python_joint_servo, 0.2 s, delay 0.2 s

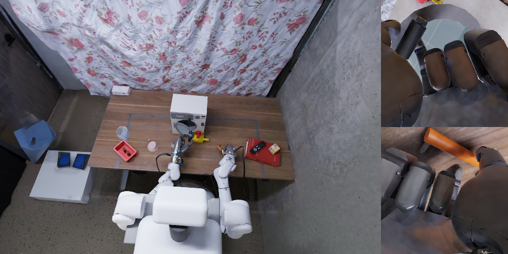R joints -67 -5 -9 -117 -72 -49 39, 508 -243 17, 13 31 -94, -56 80 19, 29, tips -62 -143 232, -63 -183 231, -25 -141 141, -5 -144 132, 11 -151 128. L joints 66 14 32 -97 29 2 38, 529 -7 133, 55 -76 -34, 81 59 0, 13, tips -66 152 213, -68 177 217, -35 149 126, -21 153 116, -2 162 108. Camera -126 -21 1383, 52 2 -86, 7 -100 2
right.servo_j([-1.171, -0.086, -0.154, -2.036, -1.263, -0.862, 0.673])
right.gripper.move(0.029)
right.move_thumb(-0.062, -0.143, 0.232)
right.move_index(-0.063, -0.183, 0.231)
right.move_middle(-0.025, -0.141, 0.141)
right.move_ring(-0.005, -0.144, 0.132)
right.move_little(0.011, -0.151, 0.128)
left.servo_j([1.156, 0.251, 0.562, -1.696, 0.498, 0.036, 0.664])
left.gripper.move(0.013)
left.move_thumb(-0.066, 0.152, 0.213)
left.move_index(-0.068, 0.177, 0.217)
left.move_middle(-0.035, 0.149, 0.126)
left.move_ring(-0.021, 0.153, 0.116)
left.move_little(-0.002, 0.162, 0.108)

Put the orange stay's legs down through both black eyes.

right.servo_j([-1.178, -0.076, -0.148, -2.015, -1.246, -0.845, 0.640])
right.gripper.move(0.004)
right.move_thumb(-0.057, -0.151, 0.229)
right.move_index(-0.059, -0.173, 0.227)
left.gripper.move(0.012)
left.move_index(-0.068, 0.178, 0.217)
left.move_middle(-0.035, 0.149, 0.125)
